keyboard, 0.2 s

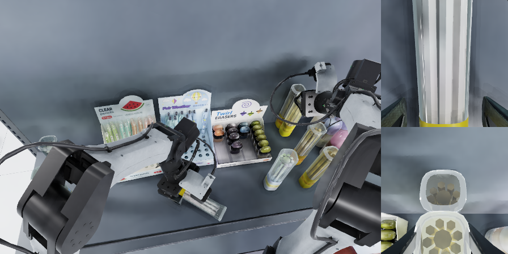R 330 545 494, -15 67 73, 98 3 18, 38. L -18 694 275, 21 97 -14, -51 -1 -86, 67. Camera 708, 0 81 59, 100 0 0

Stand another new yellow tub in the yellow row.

R> f1 x38 L> x1
